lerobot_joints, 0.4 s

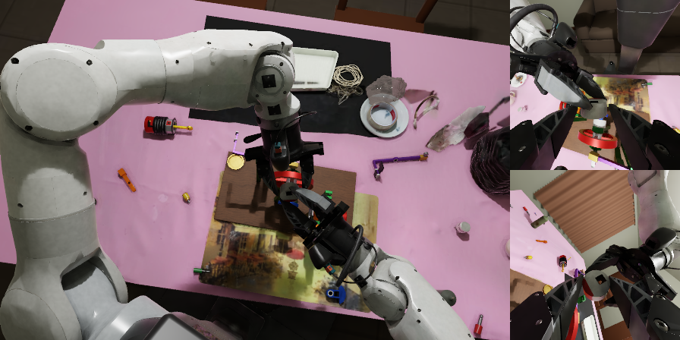R joints -12 -25 -20 -118 -1 -30 -16, 344 24 279, 19 98 1, 48 -10 87, 39. L joints -40 -66 54 -87 -66 -39 -67, 356 38 282, -41 -44 -80, -52 83 -20, 50. Camera 152 -5 960, 28 17 -95, 53 -85 0
{"right_j1.pos": -12.4, "right_j2.pos": -24.7, "right_j3.pos": -19.8, "right_j4.pos": -117.6, "right_j5.pos": -1.2, "right_j6.pos": -29.5, "right_j7.pos": -16.0, "right_grip.pos": 49, "left_j1.pos": -40.4, "left_j2.pos": -66.3, "left_j3.pos": 54.1, "left_j4.pos": -87.5, "left_j5.pos": -65.6, "left_j6.pos": -38.7, "left_j7.pos": -67.4, "left_grip.pos": 62}

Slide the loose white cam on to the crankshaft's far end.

{"right_j1.pos": -12.4, "right_j2.pos": -24.7, "right_j3.pos": -19.8, "right_j4.pos": -117.6, "right_j5.pos": -1.2, "right_j6.pos": -29.5, "right_j7.pos": -16.0, "right_grip.pos": 0, "left_j1.pos": -40.3, "left_j2.pos": -66.4, "left_j3.pos": 54.1, "left_j4.pos": -87.9, "left_j5.pos": -65.1, "left_j6.pos": -38.5, "left_j7.pos": -66.7, "left_grip.pos": 64}
